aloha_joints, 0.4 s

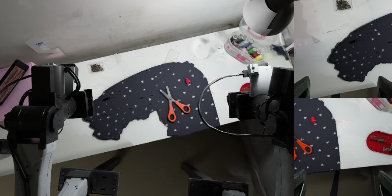R joints -1 80 87 -75 -5 -12, 303 -218 244, 38 8 -92, 21 -98 0, 80. L joints 4 74 82 -80 1 -5, 257 241 237, 30 0 -95, 14 -99 5, 76. Camera 175 37 910, 15 1 -99, 8 -100 0
[0.061, 1.297, 1.440, -1.403, 0.021, -0.089, 0.77, -0.015, 1.401, 1.518, -1.301, -0.085, -0.209, 0.81]

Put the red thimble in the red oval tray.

[-0.045, 1.295, 1.242, -1.291, -0.035, -0.397, 0.57, 0.124, 1.530, 1.443, -1.149, -0.063, -0.224, 0.65]
